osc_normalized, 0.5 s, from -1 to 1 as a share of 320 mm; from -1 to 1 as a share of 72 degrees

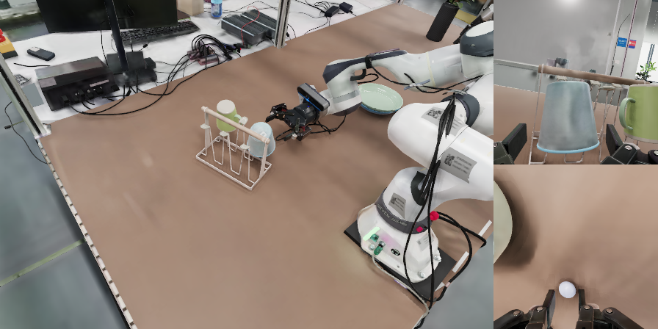R 434 -867 23, 37 0 -93, -50 84 -20, 30. L 427 571 113, -3 100 5, 99 2 16, 88. Camera -56 1150 762, 48 -47 -74, -63 -77 7

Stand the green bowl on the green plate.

[0.000, 0.000, 0.000, 0.000, 0.000, 0.000, 0.32, 0.001, 0.002, -0.001, -0.002, -0.003, 0.002, -0.99]
